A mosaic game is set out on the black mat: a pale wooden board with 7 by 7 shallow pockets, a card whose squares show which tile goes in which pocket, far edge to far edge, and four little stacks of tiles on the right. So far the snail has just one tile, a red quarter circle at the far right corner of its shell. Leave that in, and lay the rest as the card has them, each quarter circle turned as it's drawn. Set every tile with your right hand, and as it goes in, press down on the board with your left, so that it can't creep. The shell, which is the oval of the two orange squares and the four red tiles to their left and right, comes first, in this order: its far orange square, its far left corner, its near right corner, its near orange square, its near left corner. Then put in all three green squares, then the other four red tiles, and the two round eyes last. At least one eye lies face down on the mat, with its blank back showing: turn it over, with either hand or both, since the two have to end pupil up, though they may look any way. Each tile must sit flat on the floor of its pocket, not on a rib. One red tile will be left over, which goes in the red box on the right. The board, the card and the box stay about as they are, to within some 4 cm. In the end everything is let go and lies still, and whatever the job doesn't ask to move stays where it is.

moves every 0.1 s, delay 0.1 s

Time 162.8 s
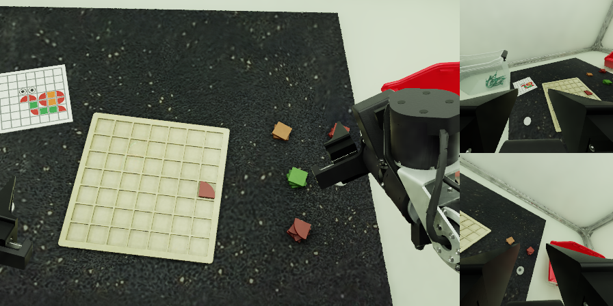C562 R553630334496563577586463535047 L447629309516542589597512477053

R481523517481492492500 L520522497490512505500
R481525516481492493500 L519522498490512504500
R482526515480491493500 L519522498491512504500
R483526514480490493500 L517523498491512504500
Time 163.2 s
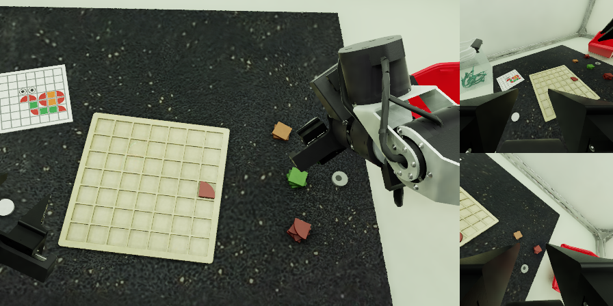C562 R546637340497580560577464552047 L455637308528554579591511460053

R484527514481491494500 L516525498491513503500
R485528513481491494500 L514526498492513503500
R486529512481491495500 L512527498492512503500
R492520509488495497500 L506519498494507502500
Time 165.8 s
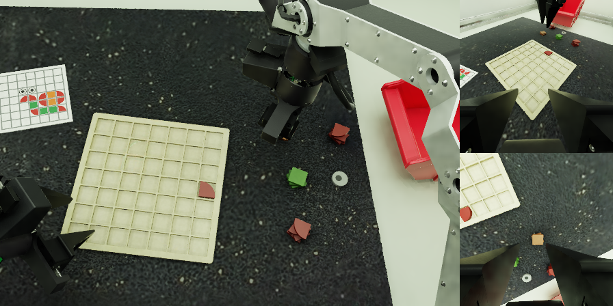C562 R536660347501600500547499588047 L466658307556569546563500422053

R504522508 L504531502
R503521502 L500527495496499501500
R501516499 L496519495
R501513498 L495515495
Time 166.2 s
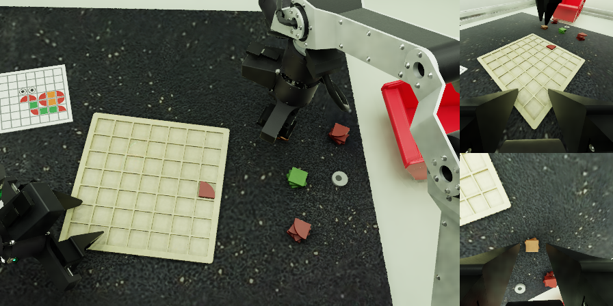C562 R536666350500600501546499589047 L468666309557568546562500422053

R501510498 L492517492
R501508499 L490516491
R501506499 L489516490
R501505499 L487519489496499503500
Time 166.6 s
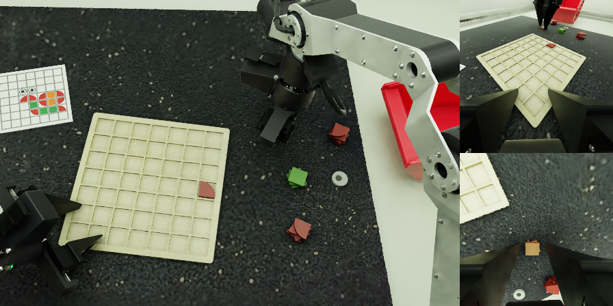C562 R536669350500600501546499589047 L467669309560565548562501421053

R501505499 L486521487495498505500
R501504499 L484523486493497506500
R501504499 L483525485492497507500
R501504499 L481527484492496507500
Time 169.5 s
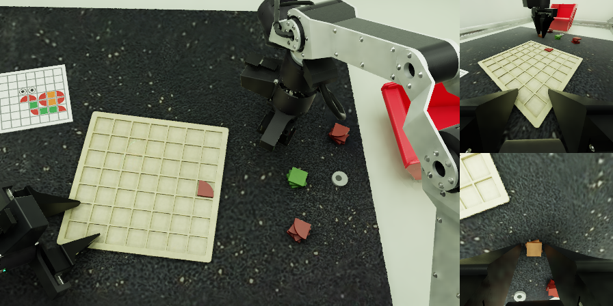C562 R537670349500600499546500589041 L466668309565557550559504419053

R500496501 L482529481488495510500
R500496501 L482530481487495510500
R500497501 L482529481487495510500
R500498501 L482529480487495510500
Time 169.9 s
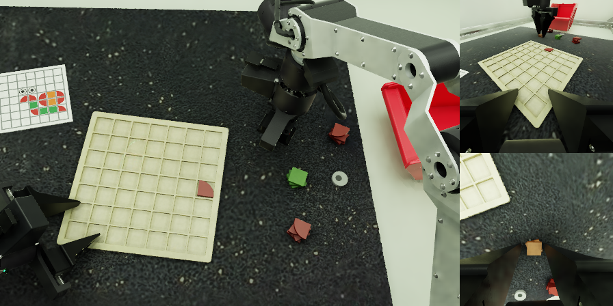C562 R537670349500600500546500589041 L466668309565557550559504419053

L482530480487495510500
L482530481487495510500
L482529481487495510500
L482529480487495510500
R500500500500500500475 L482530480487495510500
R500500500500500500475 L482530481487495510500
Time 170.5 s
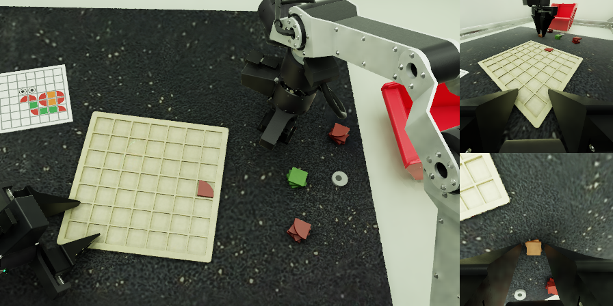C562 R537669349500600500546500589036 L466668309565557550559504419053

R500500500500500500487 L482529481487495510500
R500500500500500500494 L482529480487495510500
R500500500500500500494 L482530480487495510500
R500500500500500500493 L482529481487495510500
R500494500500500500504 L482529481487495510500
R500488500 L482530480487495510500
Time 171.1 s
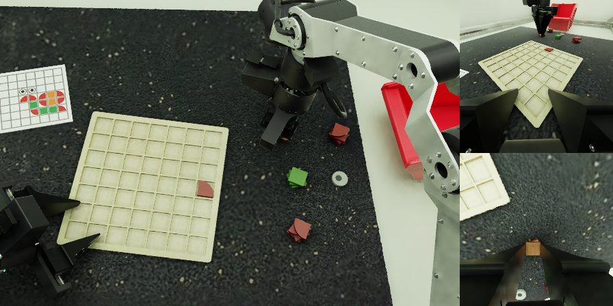C562 R537669349500600500546500589024 L466668309565557550559504419053

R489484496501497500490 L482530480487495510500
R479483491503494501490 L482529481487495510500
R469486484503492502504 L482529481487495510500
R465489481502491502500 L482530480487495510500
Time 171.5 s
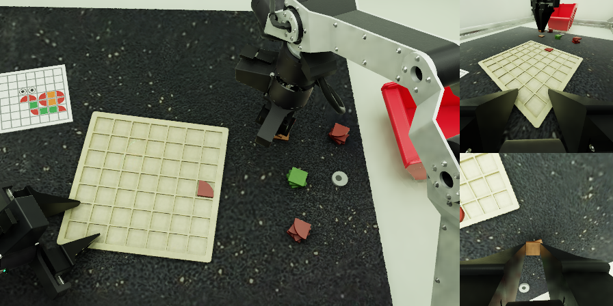C562 R533664347500600501543499590024 L466668309565557550559504419053

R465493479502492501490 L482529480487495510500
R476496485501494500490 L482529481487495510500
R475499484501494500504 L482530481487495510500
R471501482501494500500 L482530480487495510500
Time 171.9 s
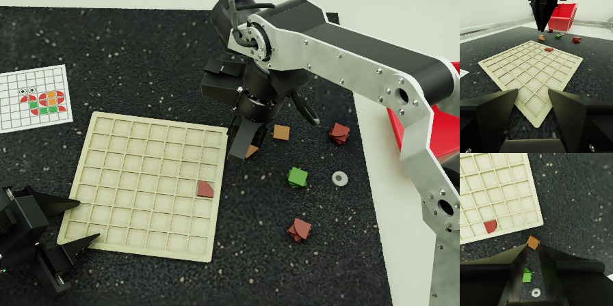C562 R522661341498600503535498594016 L466668309565557550559504419053

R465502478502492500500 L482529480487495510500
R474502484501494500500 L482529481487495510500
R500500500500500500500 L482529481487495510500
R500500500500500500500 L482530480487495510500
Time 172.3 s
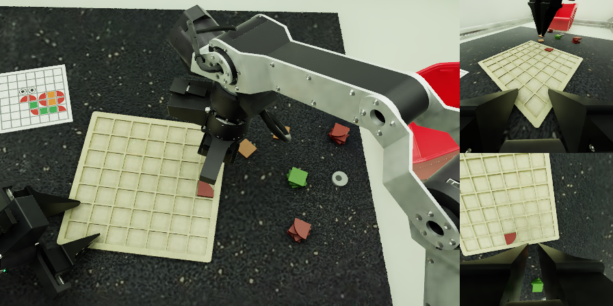C562 R512661334497600504529497596016 L466668309565557550559504419053

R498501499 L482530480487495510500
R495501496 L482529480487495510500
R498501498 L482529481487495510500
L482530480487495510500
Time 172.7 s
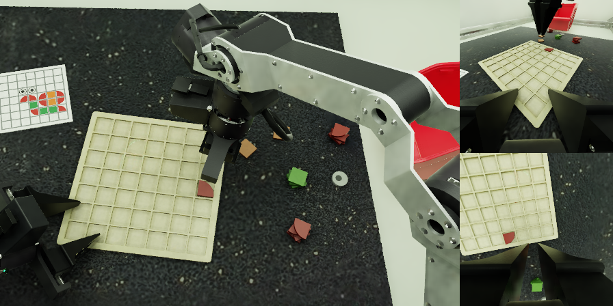C562 R513661335497600504530497595016 L466668309565557550559504419053

L482529480487495510500
R505501503499506500522 L482529481487495510500
R510500507498512500522 L482530480487495510500
R515504510498514499512 L482530480487495510500
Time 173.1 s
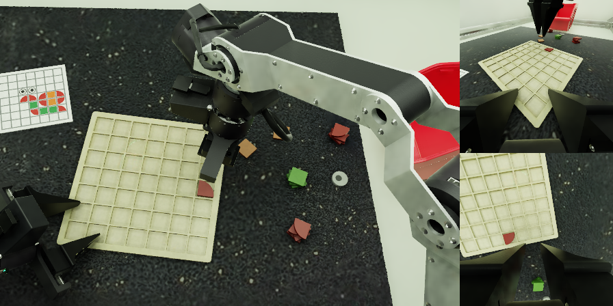C562 R513661335497600504534497594031 L466668309565557550559504419053

R516507512499513499500 L482529480487495510500
R514510509498510499500 L482529480487495510500
R512508507498508500500 L482529480487495510500
R507505504499505500500 L482529481487495510500
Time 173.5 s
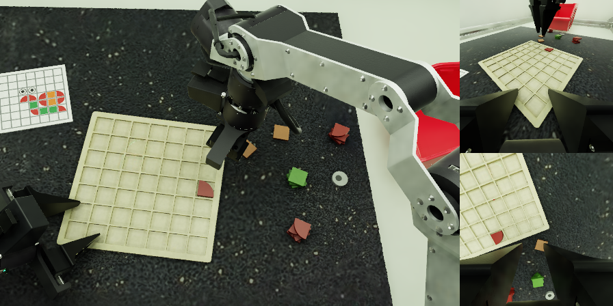C562 R518662339499600503549498587038 L466668309565557550559504419053

R505506503499506500500 L482529480487495510500
R504507503499508499500 L482530480487495510500
R505509503498509499500 L482530480487495510500
R505509503498509499500 L482529481487495510500
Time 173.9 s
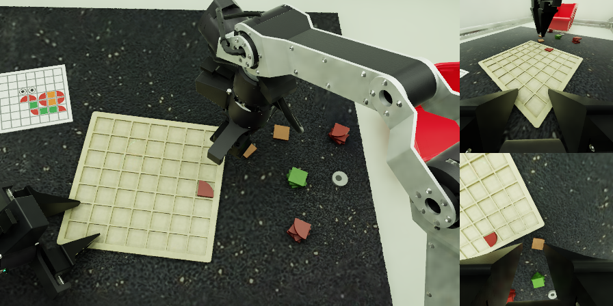C562 R520664340500600502557499582038 L466668309565557550559504419053

R504506503499506500500 L482529481487495510500
R502506502499507500500 L482529480487495510500
R501506501499510499500 L482529480487495510500
R500505501499506499500 L482529481487495510500
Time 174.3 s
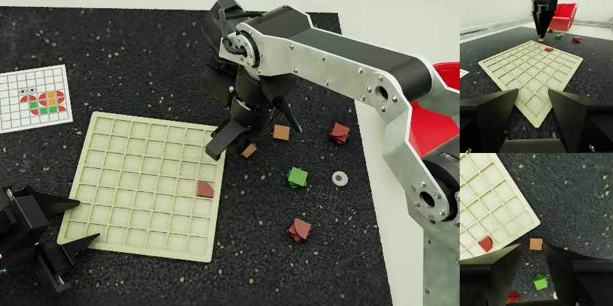C562 R521666341500600501566499575038 L466668309565557550559504419053

R500503500 L482529481487495510500
L482530480487495510500
L482530480487495510500
L482529480487495510500
L482529480487495510500
L482529481487495510500
L482529480487495510500
L482530480487495510500
L482529481487495510500
L482529480487495510500
R501503501 L482529480487495510500
R502506501 L482530480487495510500
R503508501 L482530480487495510500
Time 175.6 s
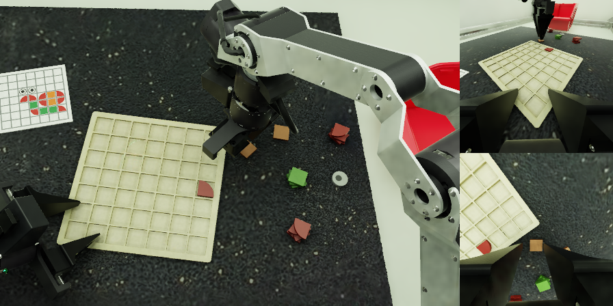C562 R521667341501600500568499573038 L466668309565557550559504419053

R503506501 L482529480487495510500
R503507499 L482529480487495510500
R502508499 L482530480487495510500
R502506499 L482529480487495510500
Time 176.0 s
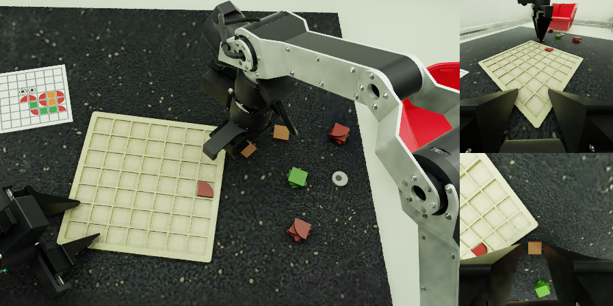C562 R521669342500600501569499573038 L466668309565557550559504419053

R502503499 L482529480487495510500
L482530480487495510500
L482529480487495510500
L482529480487495510500
L482529480487495510500
L482530480487495510500
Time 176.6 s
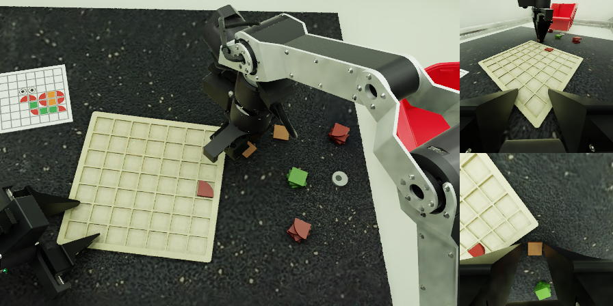C562 R522670341501600500568499573038 L466668309565557550559504419053

L482530480487495510500
L482529480487495510500
R500500500500500500479 L482529480487495510500
R500500500500500501479 L482530480487495510500
R500500500500500500488 L482530480487495510500
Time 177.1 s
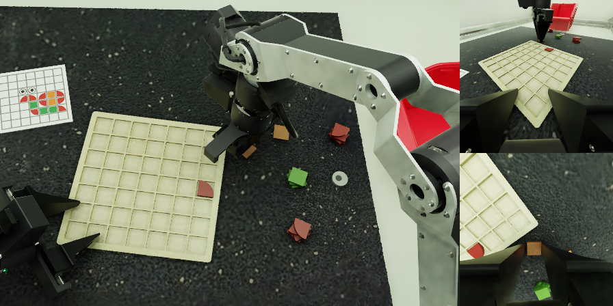C562 R522670341501600500568499573026 L466668309565557550559504419053

R500500500500500500493 L482529480487495510500
R500500500500500500493 L482529480487495510500
R500500500500500500494 L482529480487495510500
R500494500500500500504 L482529480487495510500
R500488500 L482530480487495510500
R494483497501494501500 L482530480487495510500
R488480496503488502500 L482529480487495510500
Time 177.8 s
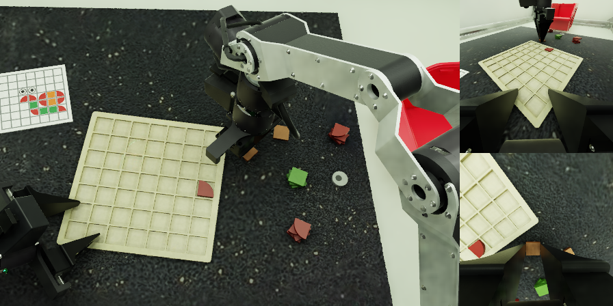C562 R523669340501600499567500574024 L466668309565557550559504419053

R478480490503485502500 L482529480487495510500
R469481484503484502490 L482530480487495510500
R475486487503488501490 L482529480487495510500
R474492486503488501504 L482529480487495510500
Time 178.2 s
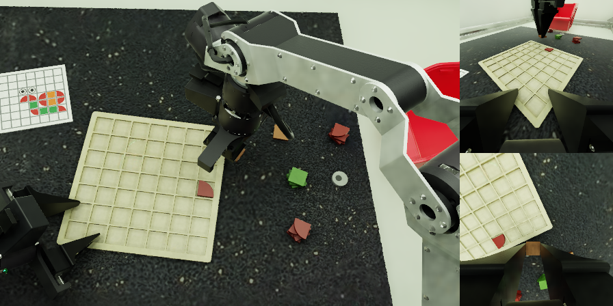C562 R515663336499600502553499585024 L466668309565557550559504419053

R470495483503486501500 L482529480487495510500
R475497485502489501500 L482529480487495510500
R476502486502489501500 L482529480487495510500
R479505488503489501500 L482530480487495510500
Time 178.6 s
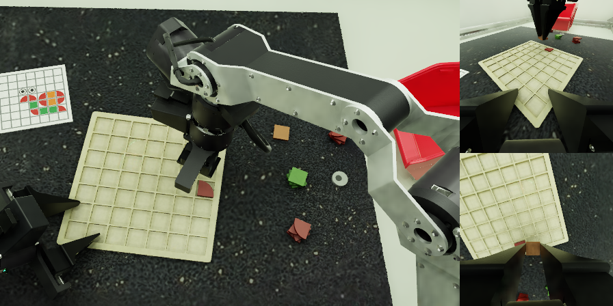C562 R506662330497600504540498592024 L466668309565557550559504419053

R479507487503489500500 L482530480487495510500
R486506490501492499500 L482529480487495510500
R490507493501492500500 L482529480487495510500
R492509495502490500500 L482529480487495510500
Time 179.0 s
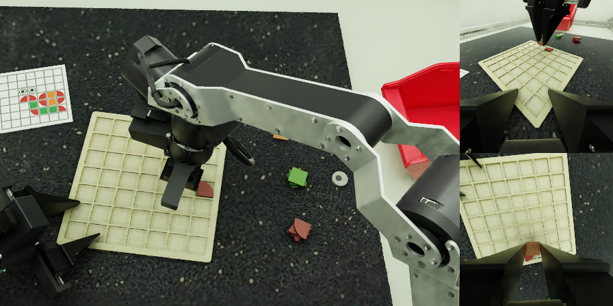C562 R500663327495600507528495596024 L466668309565557550559504419053

R493510494502491500500 L482530480487495510500
R494509494501493499500 L482530480487495510500
R497508496501493499500 L482529480487495510500
R498508498502492499500 L482529480487495510500
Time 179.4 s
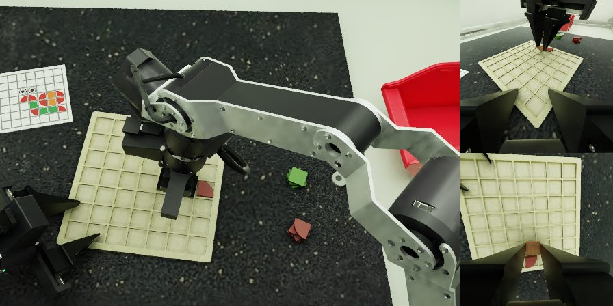C562 R498666325494599508518493598024 L466668309565557550559504419053

R500508499501493499500 L482529480487495510500
R501507497500496499500 L482530480487495510500
R501507497 L482530480487495510500
R501504497 L482529480487495510500
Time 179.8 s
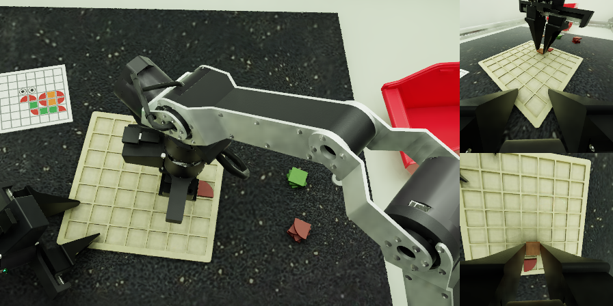C562 R498668325494599509511491599024 L466668309565557550559504419053

R500502498500499500490 L482529480487495510500
R500501499 L482529480487495510500
R500501498500499500504 L482529480487495510500
R500501498 L482530480487495510500
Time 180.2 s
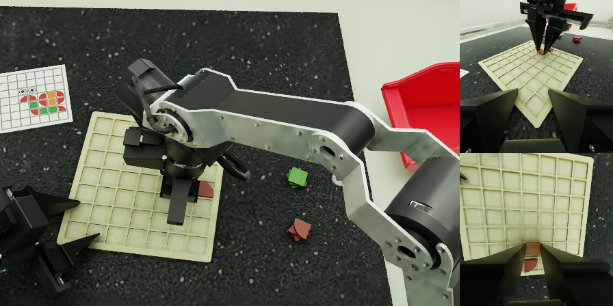C562 R498669325494599509510491599024 L466668309565557550559504419053

R500501499500500500490 L482529480487495510500
L482529480487495510500
R500501499500500500504 L482530480487495510500
L482529480487495510500
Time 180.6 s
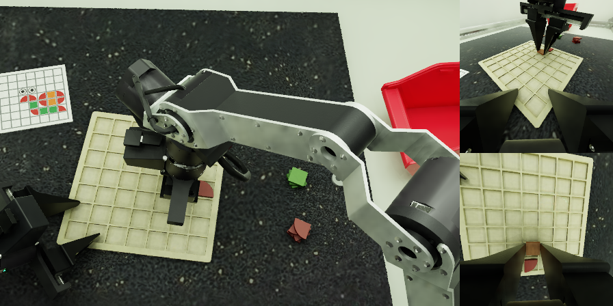C562 R498669325494599510510491599024 L466668309565557550559504419053

R500501499500500500490 L482529480487495510500
L482530480487495510500
R500501499500500499504 L482530480487495510500
L482529480487495510500
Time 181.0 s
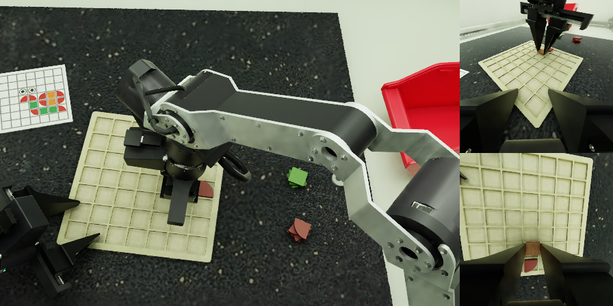C562 R498669325493599510510491599024 L466668309565557550559504419053

R499501499500500500490 L482529480487495510500
L482530480487495510500
R500501500500500500504 L482529480487495510500
R500501497 L482529480487495510500
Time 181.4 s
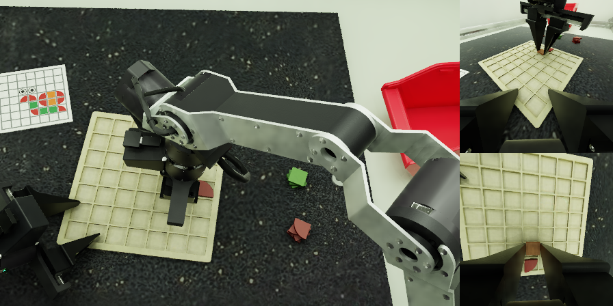C562 R498669325494599510510490599024 L466668309564557550559504419053

R499500494499500500490 L482529480487495510500
R499500493 L482530480487495510500
R502500494499500500504 L482530480487495510500
R506500495 L482529480487495510500
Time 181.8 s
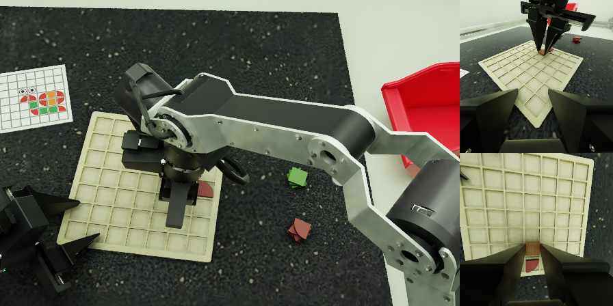C562 R498669324494599511510490599024 L466668309564557550559504419053

R505501495499499500490 L482529480487495510500
R505501495 L482530480487495510500
R505501495498500499504 L482529480487495510500
R505501495 L482529480487495510500
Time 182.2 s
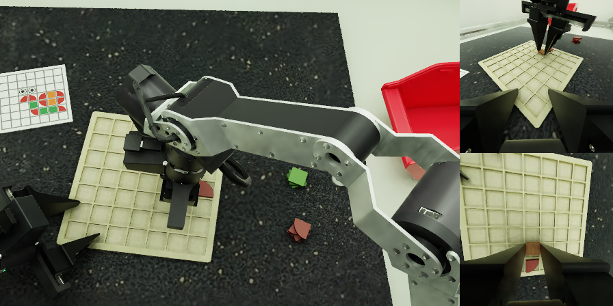C562 R498669324493599512510489599024 L466668309564557550559504419053

R504501495498500499490 L482529480487495510500
R504501495 L482529480487495510500
R504501496498500499504 L482529480487495510500
R504501496 L482529480487495510500
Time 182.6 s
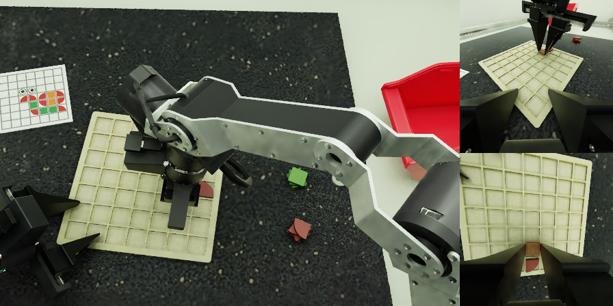C562 R498669324493599512510489599024 L466668309564557550559504419053

R503501496498500499490 L482529480487495510500
R502501496 L482530480487495510500
R501501498500500499504 L482529480487495510500
L482529480487495510500
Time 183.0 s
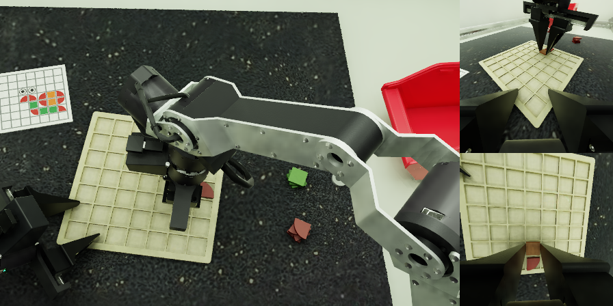C562 R499669323493599511510490599024 L466669309564557550559504419053

R501501499500500500490 L482529480487495510500
L482529481487495510500
R501501499499500500504 L482529481487495510500
L482529480487495510500
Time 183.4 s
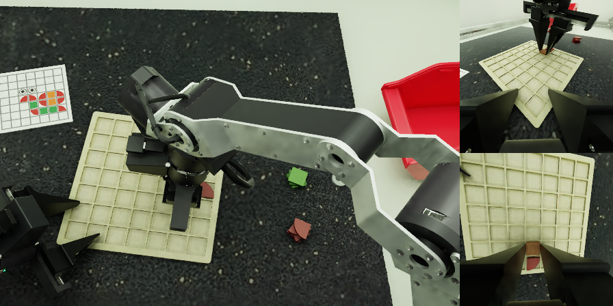C562 R499669323493599511510490599024 L466668309564557550559504419053

R501501499499500499490 L482529480487495510500
R500501498 L482530480487495510500
R499500497499500500504 L482530480487495510500
R501500497 L482529481487495510500
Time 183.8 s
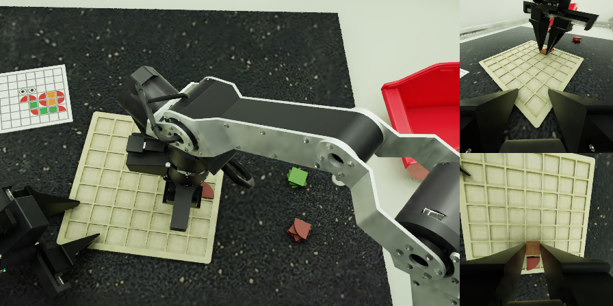C562 R499669323494599511510490599024 L466668309564557550559504419053

R503501497500500500490 L482529481487495510500
R503501497 L482529481487495510500
R502501498500500500504 L482529481488495510500
R502502498 L482529481488495510500
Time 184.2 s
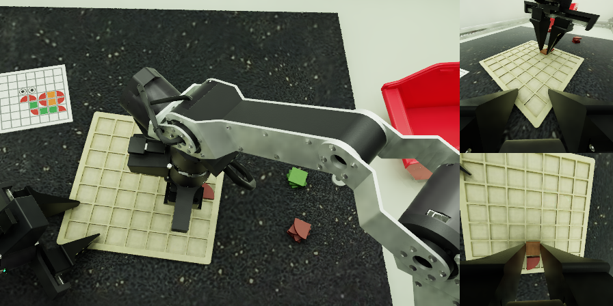C562 R499669323493599511510489599024 L466669309564557550559504419053

R502502498499500499490 L482529481488495510500
R502502498 L482529481487495510500
R502502498499500499504 L482529481487495510500
R502502498 L482529481487495510500
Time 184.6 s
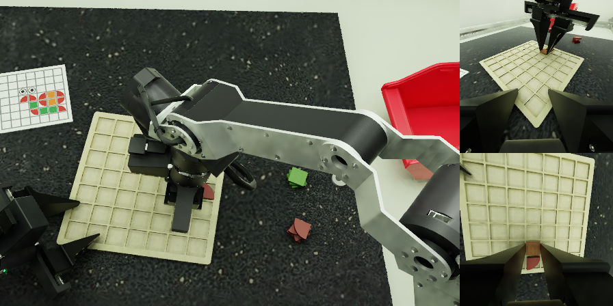C562 R499669323493599511510489599024 L466669309565557550559504419053

R502502498499500499490 L482530481487495510500
R502502498 L482529481487495510500
R502502498499500499504 L482529481488495510500
R499498499 L482529481487495510500
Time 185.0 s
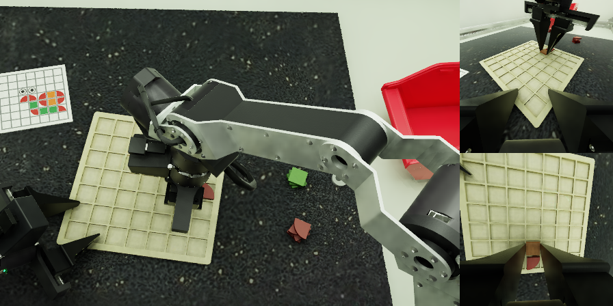C562 R499669323493599511510489599024 L466669309565557550559504419053

R497495499499500499490 L482529481487495510500
R495496503 L482529481487495510500
R493497507501499501504 L482529481488495510500
R491497513503500502500 L482529481488495510500
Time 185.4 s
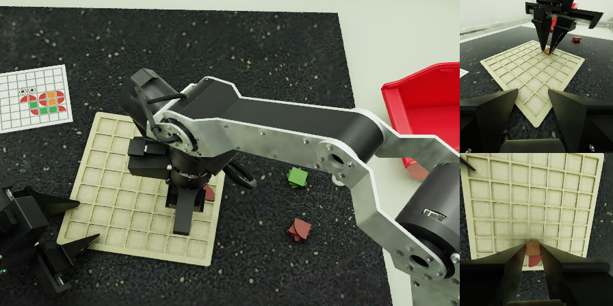C562 R500669321496600508509493599024 L466669309565557550559504419053

R492497514503500502490 L482529481488495510500
R494500511503500503490 L482529481487495510500
R495503508503501503504 L482529481487495510500
R496502509504501503500 L482529481487495510500
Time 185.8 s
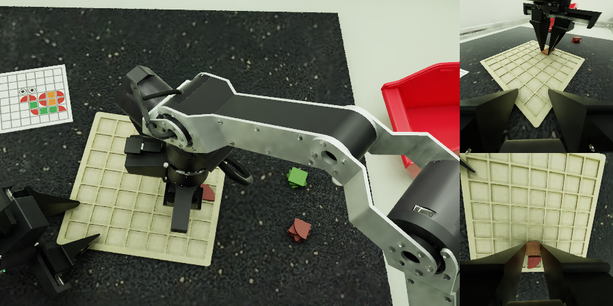C562 R500669322497600507508493599024 L466669309565557550559504419053

R496501509504501502500 L482529481487495510500
R496501508503501502500 L482530481487495510500
R495501508503501502500 L482529481487495510500
R495501508503501502500 L482529481487495510500
R496501509503501502500 L482529481487495510500
R496501509503501502500 L482529481487495510500
R496501508503501502500 L482530481487495510500
R495501508503501502500 L482529481487495510500
R496498504503501502500 L482529481487495510500
R497495499503501502500 L482530481487495510500
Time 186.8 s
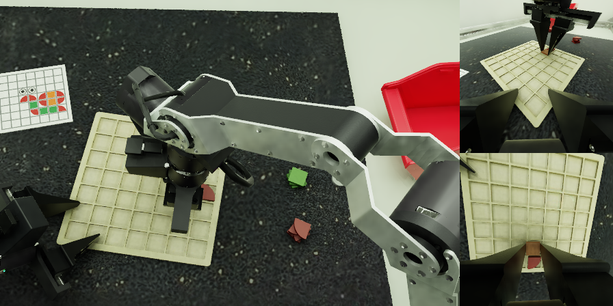C562 R500669322496600507509493599024 L466669309565557550559504419053

R497495503503502502500 L482529481487495510500
R496496508503502502500 L482529481487495510500
R494496514503503502490 L482529481487495510500
R495499512503503502490 L482529481487495510500
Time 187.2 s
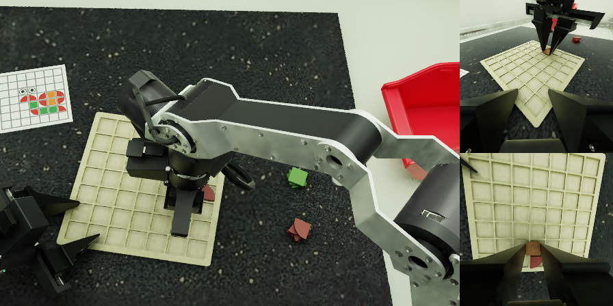C562 R500669321496600507510493599024 L466669309565557550559504419053

R497502509503502502504 L482529481487495510500
R497501509504501502500 L482529481487495510500
R497501509504501502490 L482530481487495510500
R496501509503501502490 L482529481487495510500
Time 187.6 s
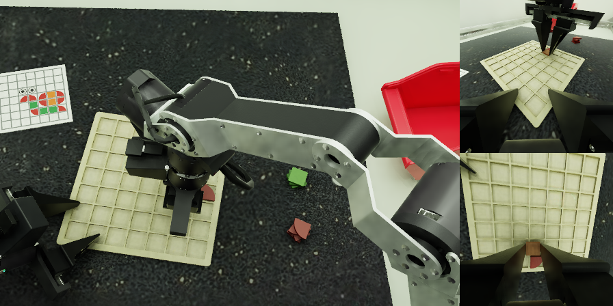C562 R500669321496600507511493599024 L466669309565557550559504419053

R496501509503501502504 L482529481487495510500
R497501509503501502500 L482529481487495510500
R497501509503501502490 L482529481487495510500
R497501509503501502490 L482529481487495510500
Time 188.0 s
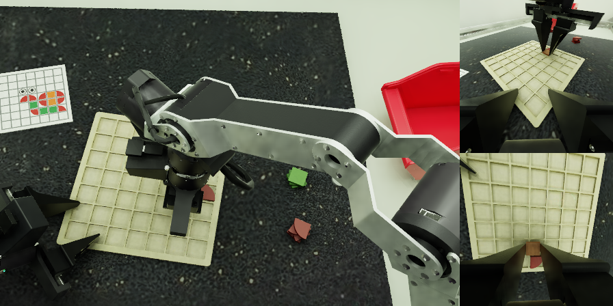C562 R500669321496600507511493599024 L466669309565557550559504419053

R496501509503501502504 L482529481487495510500
R496501509503501502500 L482530481487495510500
R497498504503501502490 L482530481487495510500
R497495499503501502490 L482529481487495510500
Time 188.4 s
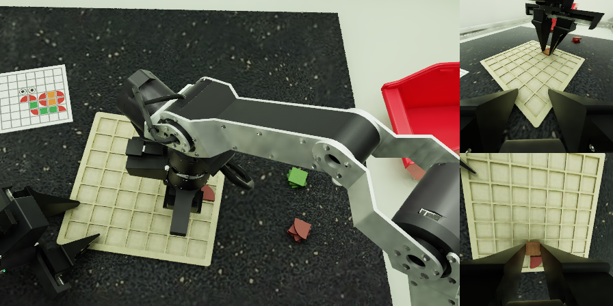C562 R500669321496600507511493599024 L466669309565557550559504419053

R497495504503501501504 L482529481487495510500
R495496510503500501500 L482529481487495510500
R495496514503501502490 L482529481487495510500
R494496516503501502490 L482529481487495510500
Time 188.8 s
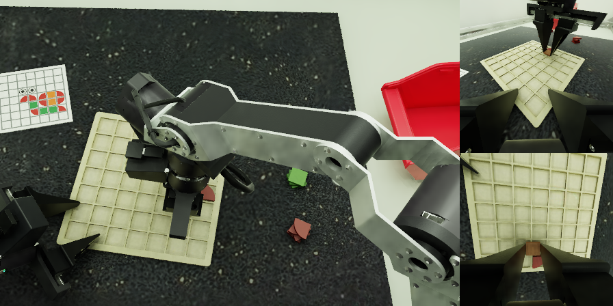C562 R500669320496600507512494599024 L466669309565557550559504419053

R496499514504501502504 L482529481487495510500
R498502511504501502500 L482529481487495510500
R497501509504501502490 L482529481487495510500
R497501509504501502490 L482530481487495510500
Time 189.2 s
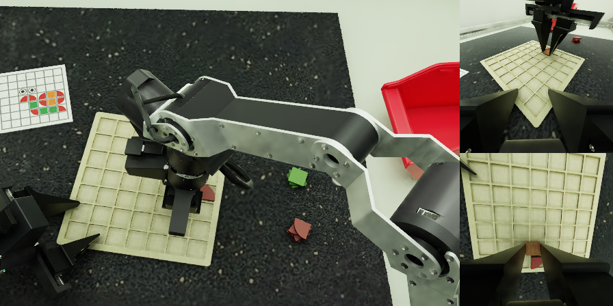C562 R500669321496600506512494599024 L466669309565557550559504419053

R497501509503501502504 L482529481487495510500
R497501509503500502500 L482529481488495510500
R497500509503501502490 L482529481487495510500
R497500509504501502490 L482529481487495510500
